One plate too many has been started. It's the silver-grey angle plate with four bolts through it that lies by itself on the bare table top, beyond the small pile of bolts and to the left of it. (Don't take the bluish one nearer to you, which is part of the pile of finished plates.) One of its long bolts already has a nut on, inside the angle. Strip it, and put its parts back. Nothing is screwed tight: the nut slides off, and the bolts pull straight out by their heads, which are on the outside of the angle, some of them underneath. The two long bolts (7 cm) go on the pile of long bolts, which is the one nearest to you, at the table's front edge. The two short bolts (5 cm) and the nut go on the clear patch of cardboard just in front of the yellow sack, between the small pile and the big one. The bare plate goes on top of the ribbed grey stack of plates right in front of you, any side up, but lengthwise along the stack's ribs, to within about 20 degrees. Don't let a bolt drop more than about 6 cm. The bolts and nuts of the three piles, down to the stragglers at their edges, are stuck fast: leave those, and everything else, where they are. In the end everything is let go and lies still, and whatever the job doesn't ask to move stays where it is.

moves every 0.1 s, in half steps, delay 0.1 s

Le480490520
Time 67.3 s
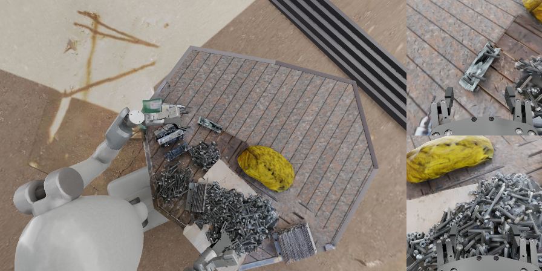C584 R539698163571556543552501414070e434692091 L481701294580558513515501401069e373695240

Le461480539
L495504502e452472549
L495506502e452468549
L496506500e456464550
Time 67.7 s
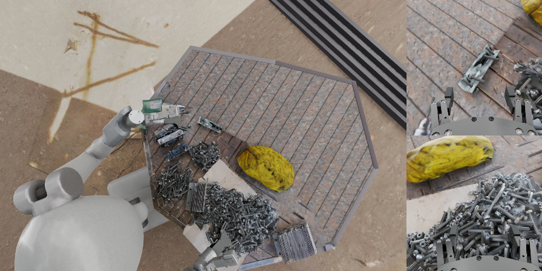C584 R539698163571556543552501414070e434692091 L482700293581557512515500401069e367691246

L496506500e458460549
L495504502e461458548
L497504503e465454550
L497504503e467450549
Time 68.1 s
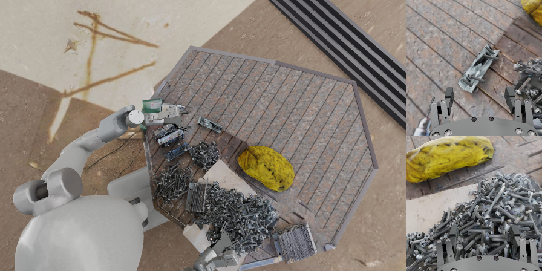C584 R539698163571556543552501414070e434692091 L481700293581557512515500401069e358682257

L495506502e471448546
L495506502e475446546
L497506501e480444546
L497506503e482440545
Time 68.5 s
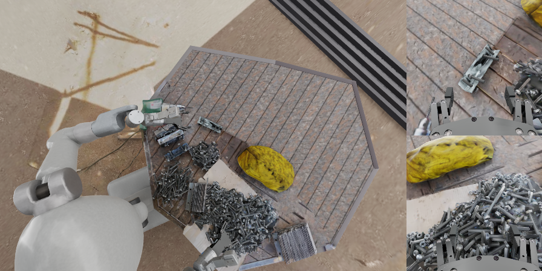C584 R539698163571556543552501414070e434692091 L481700293581557512515500401069e352672267

L497506503e486438542
L495508502e491438540
L495506502e494436539
L495506502e499434537
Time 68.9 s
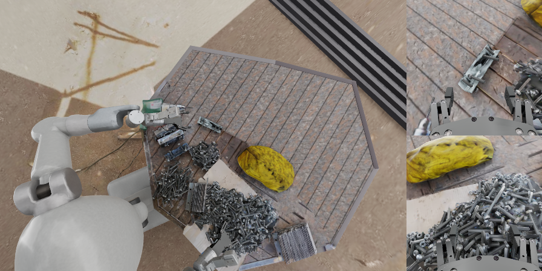C584 R539698163571556543552501414070e434692091 L481700293581557512515500401069e350660275

L497506503e502434534
L497506503e507434534
L497504503e510432531
L497506503e514432528
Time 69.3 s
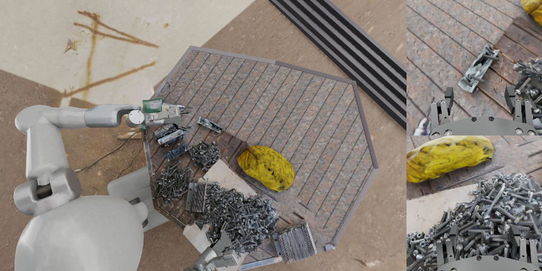C584 R539698163571556543552501414070e434692091 L481700293581557512515500401069e351647282

L497506501e519432526
L497504503e523432523
L497502503e524432519
L497504503e520452513
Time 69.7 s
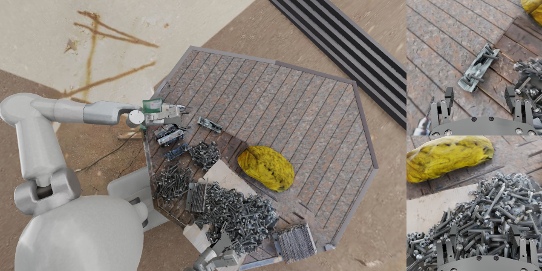C584 R539698163571556543552501414070e434692091 L481701293581558512515500401069e354634287

L500498504e510474507
L504490506
L506488507
L503494503
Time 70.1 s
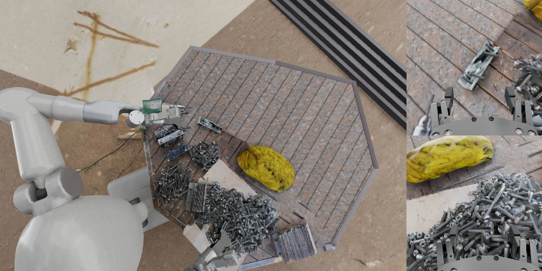C584 R539698163571556543552501414070e434692091 L481701293580558512515500401069e356629288

hold
hold
hold
L505506502498492504460
L509510504496486509460
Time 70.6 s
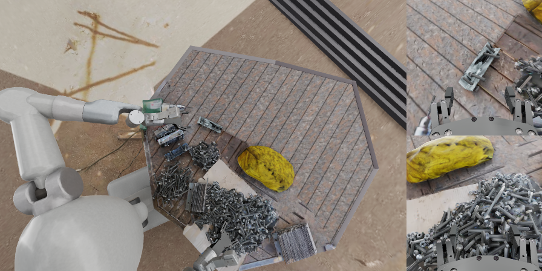C584 R539698163571556543552501414070e434692091 L481702294580559514516501401063e356631288

L520510500491478511463
L526510501488472512482
L531510499488472512493
L530512500488472512500
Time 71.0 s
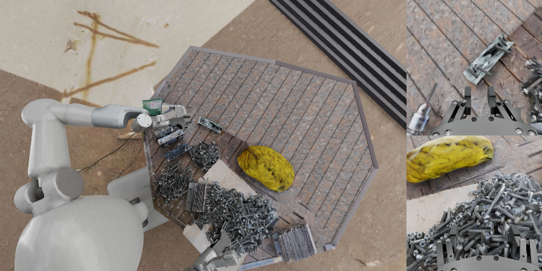C584 R539698163571556543552501414070e434692091 L482706295569569523533499406021e360648285

L533514499489470510500
L531516499490470513500
L533520495490470513500
L534520498491468511500
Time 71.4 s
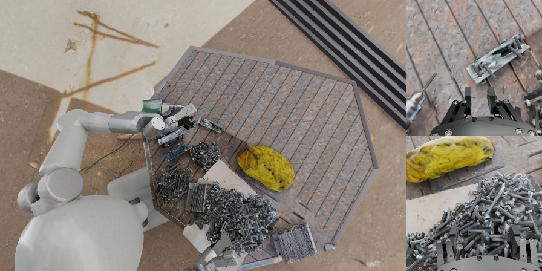C584 R539698163571556543552501414070e434692091 L486710296556577531551498414021e371664281

L531526494491468509500
L531530494495468507500
L533536490498466505500
L531538490498466504500e568514475
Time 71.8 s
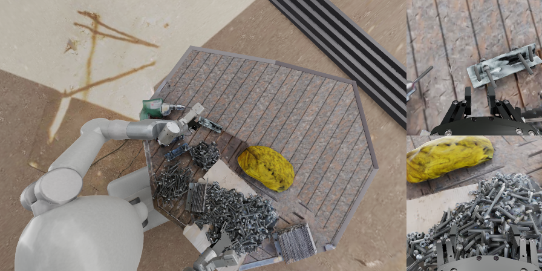C584 R539698163571556543552501414070e434692091 L492717296539582541573499432021e388674275

L522524490499480502500e539496495
L515518496504486500500
L513520501508482497500
L512522499507484499500
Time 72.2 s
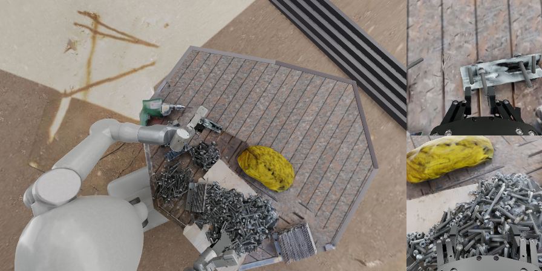C584 R539698163571556543552501414070e434692091 L496723294532582547583500445021e397674274

L508516501505488498500
L506506507505492498500
L504510500503494499500
L505510498503494499500
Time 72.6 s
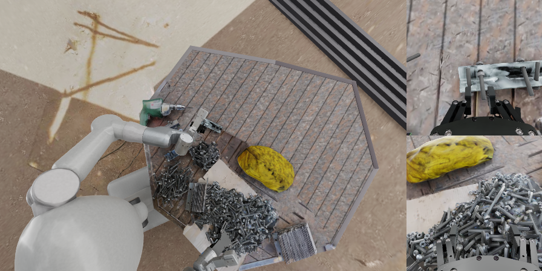C584 R539698163571556543552501414070e434692091 L497726294529580552588500452021e401670276

L506512496503494497500
L505510498503494497500
L503512497503494497500e516488503
L503510497504494500500e517484505
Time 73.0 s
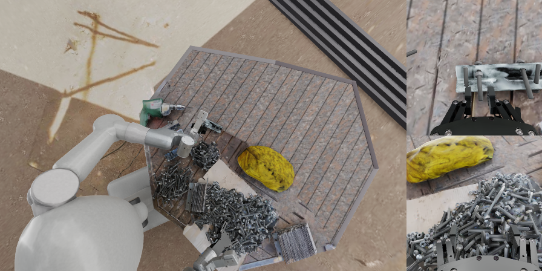C584 R539698163571556543552501414070e434692091 L498728293528579555590499456021e404669275

L503500503
L503496503
hold
hold
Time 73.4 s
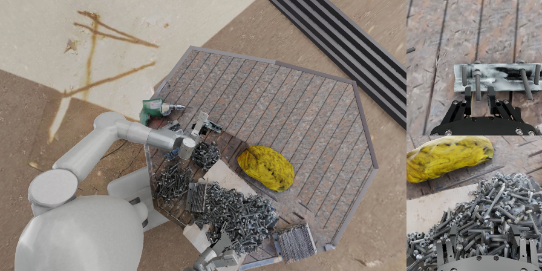C584 R539698163571556543552501414070e434692091 L499729293527578557590500457021e406667276

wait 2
L505516513
L512528523
L510524517
L508518512
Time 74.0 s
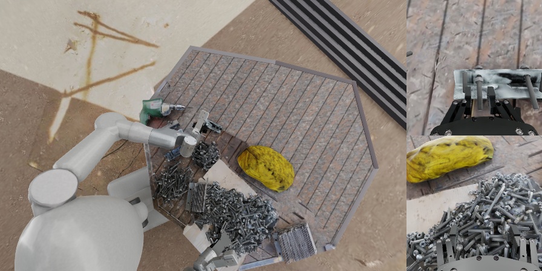C584 R539698163571556543552501414070e434692091 L500732296526578557591500458021e407667276

L510518513
L508518512
L508514508e507490503
L507510505e507488505
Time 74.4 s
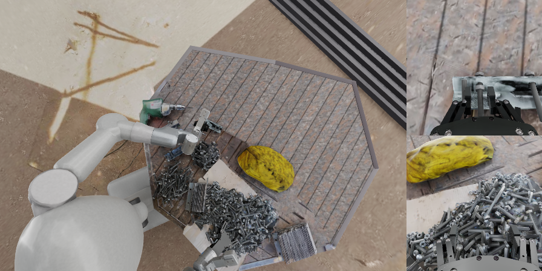C584 R539698163571556543552501414070e434692091 L501736298526578557591500458021e408668275

L505508509
L502508510
L504510506
L504510506
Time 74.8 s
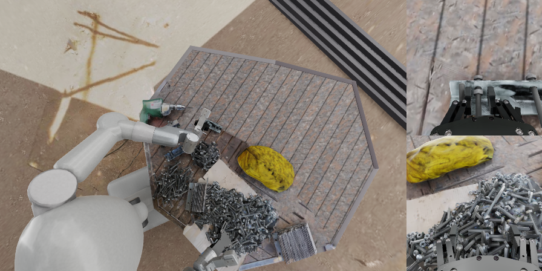C584 R539698163571556543552501414070e434692091 L502738300526578557591500458021e409666275

L503506503
hold
hold
hold
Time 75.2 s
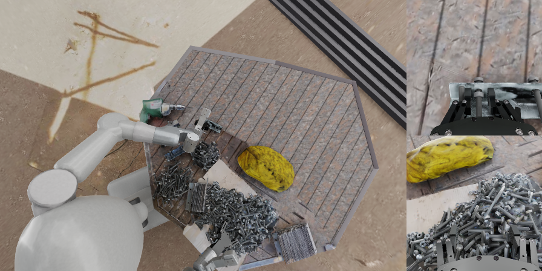C584 R539698163571556543552501414070e434692091 L502739300526578557591500458021e410666275

hold
L503500499500502500479
L503500499500500500479
L500500500501500498488
L500498500501500498489
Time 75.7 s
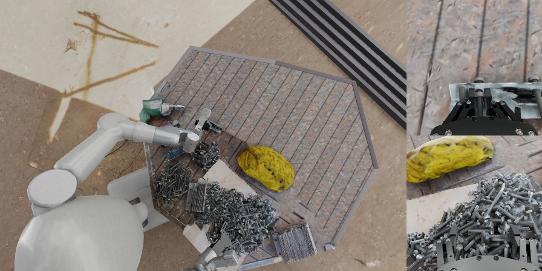C584 R539698163571556543552501414070e434692091 L503739300527578557590500457012e410666275

L498500499498500499489
hold
hold
hold
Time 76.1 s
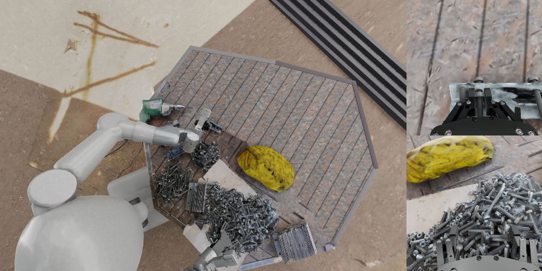C584 R539698163571556543552501414070e434692091 L503739300527578557590500457012e410666275

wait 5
L498496495494500504490
L496492489486500507490
L495486487486500507490
L494482484486500507490
L493478482489500504490
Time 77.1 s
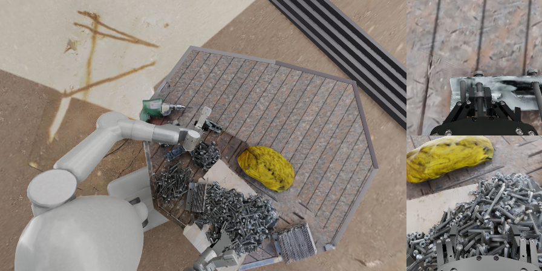C584 R539698163571556543552501414070e434692091 L501738297523584549590500457012e409665276

L492474479493500501490
L488474473e497478516
L487474470e497476516
L487470475
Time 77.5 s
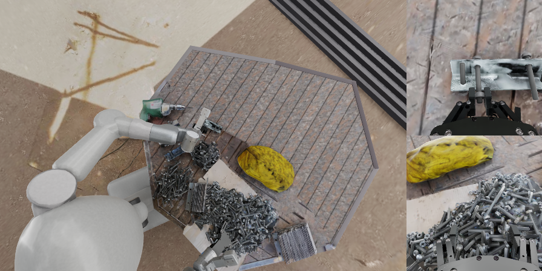C584 R539698163571556543552501414070e434692091 L499733292522587544590499457011e408663278

L487472470
L492484483
L498496495e505488504
Le507488505
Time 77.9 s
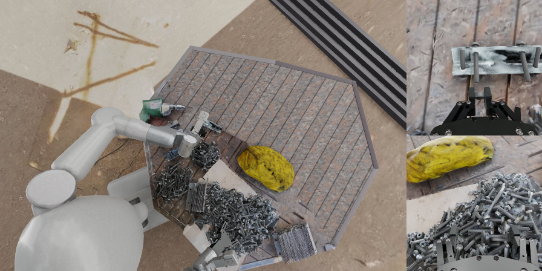C584 R539698163571556543552501414070e434692091 L497729287522587545590499457011e407661280

L503496503
L501496503
hold
hold
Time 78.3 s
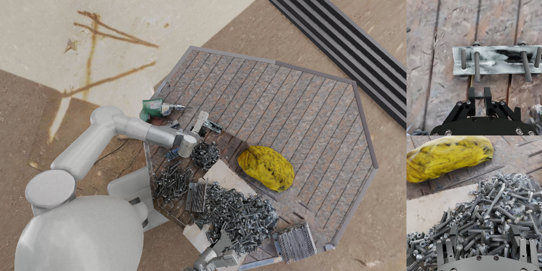C584 R539698163571556543552501414070e434692091 L496729287522587545590500457011e407660281

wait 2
L501474487
L500450476500504500490
L516436459503520497490
L526440446504532495490
L528468436504536495490e510470507
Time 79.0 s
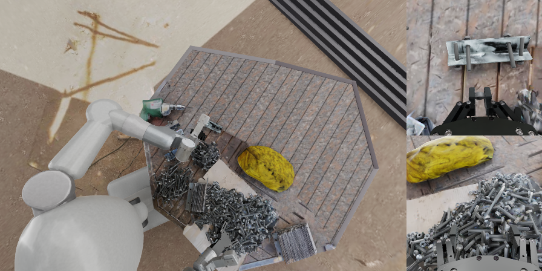C584 R539698163571556543552501414070e434692091 L498721280526586543586499449011e409651284

L530486441502538495490e511474505
L531494444502540495490
L531496446504538495490
L529500445503538497490
